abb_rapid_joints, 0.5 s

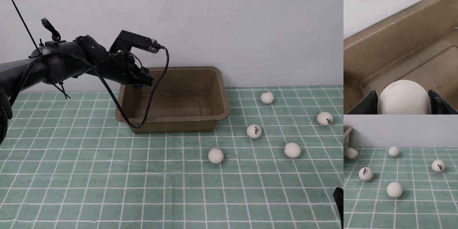R joints -3 -1 2 10 18 -11, 182 -298 175, 97 0 -26, 0 -100 2, 100. L joints -13 119 -92 -36 27 45, 535 110 152, 60 -39 -70, -54 -84 1, 39. Camera 10 22 557, 69 2 -72, 0 -100 -3
T_ROB_R: MoveAbsJ [-2.8,-0.7,2.4,9.6,17.5,-11.1], vmax, fine, tool0;
T_ROB_R: g_MoveTo 100.4;
T_ROB_L: MoveAbsJ [-13.0,119.4,-92.3,-36.5,27.4,44.7], vmax, fine, tool0;
T_ROB_L: g_MoveTo 38.7;

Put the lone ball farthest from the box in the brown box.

T_ROB_L: MoveAbsJ [-24.8,139.0,-107.9,-55.3,15.7,60.7], vmax, fine, tool0;
T_ROB_L: g_MoveTo 34.7;
